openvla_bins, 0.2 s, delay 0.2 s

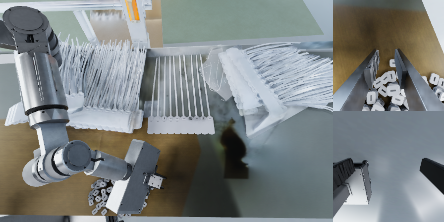R 47 677 180, 2 41 91, 33 86 -39, 96. L -18 230 478, 49 50 72, -30 87 -40, 22. Camera 556, -1 -42 -91

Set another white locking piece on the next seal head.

128 128 128 128 128 128 255 128 129 129 128 128 128 58
